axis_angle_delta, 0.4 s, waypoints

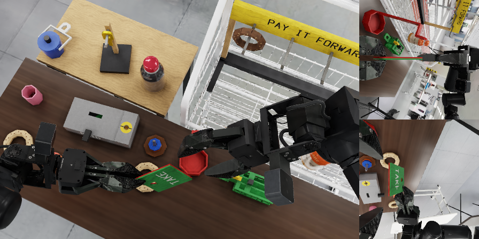R 322 129 210, -49 64 -60, -1 68 73, 88. L 265 213 158, 31 -93 -18, -87 -36 34, 6. Camera 190 89 985, 27 12 -96, 40 -92 0

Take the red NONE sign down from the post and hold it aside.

right position: 0.1 0.0 0.0; rotation: -0.80 -0.29 0.53 0.4; gripper: 8.8
left position: 0.2 0.0 0.3; rotation: -0.23 -0.97 0.01 0.5; gripper: 0.0
